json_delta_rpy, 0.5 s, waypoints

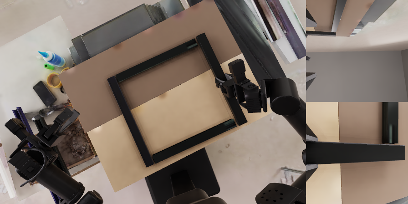R 425 -338 61, 51 3 -86, 8 -100 1, 37. L 487 243 283, 50 -85 -15, 0 -17 99, 73. Camera 396 -24 919, 5 1 -100, -35 -94 -3

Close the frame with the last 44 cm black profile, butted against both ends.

{"right": {"position": {"x": -1.0, "y": 0.0, "z": -11.2}, "rotation": {"roll": 0.7, "pitch": 0.4, "yaw": 0.5}, "grip": 0.00}, "left": {"position": {"x": -0.1, "y": 0.3, "z": 0.1}, "rotation": {"roll": 0.0, "pitch": 0.0, "yaw": 0.1}}}
